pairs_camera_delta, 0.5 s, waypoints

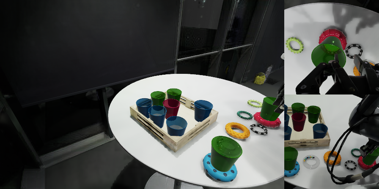R 542 50 565, -5 79 61, -46 53 -72, 40. Camera 448, -4 -87 -49

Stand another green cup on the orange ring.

position x=-60 y=-52 z=-21 rotation rx=+0.7 ry=-0.2 rz=-0.4 grip=-13
